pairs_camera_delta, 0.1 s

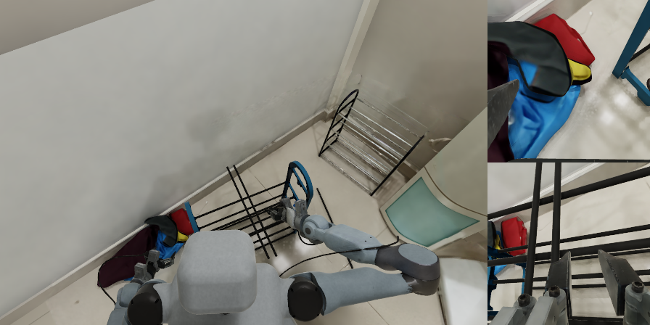R 118 223 1297, -54 -8 84, 84 -17 52, 25. L -384 428 1346, 20 -33 92, 97 17 -15, 101. Camera 1591, 0 -54 -84

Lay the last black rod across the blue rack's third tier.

R: position x=+58 y=+24 z=-11 rotation rx=+2.8 ry=+1.8 rz=-0.5 grip=+1
